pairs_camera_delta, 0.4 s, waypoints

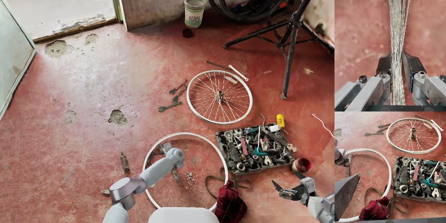R 480 269 997, -30 -38 87, 93 -33 18, 101. L 8 322 1550, -12 27 95, 89 -39 22, 14. Camera 1524, 0 -49 -87

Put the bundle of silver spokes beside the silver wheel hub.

L: position x=-29 y=+76 z=-51 rotation rx=-0.7 ry=+0.4 rz=-0.9 grip=-14
